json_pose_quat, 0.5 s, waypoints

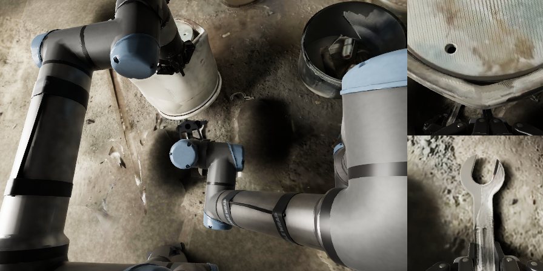R 382 62 15, 29 -4 -96, -10 -99 0, 25. L 540 17 295, 3 1 -100, 29 -96 0, 0. Camera 137 -46 847, 32 10 -94, -28 -94 -19
{"right": {"position": [0.382, 0.062, 0.015], "rotation": [0.010, 0.987, -0.052, 0.149], "gripper": 0.025}, "left": {"position": [0.540, 0.017, 0.295], "rotation": [0.001, -0.989, -0.145, -0.017], "gripper": 0.000}}

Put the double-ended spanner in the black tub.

{"right": {"position": [0.354, 0.066, 0.020], "rotation": [0.006, 0.988, -0.052, 0.148], "gripper": 0.000}, "left": {"position": [0.541, 0.019, 0.296], "rotation": [0.002, -0.989, -0.147, -0.021]}}
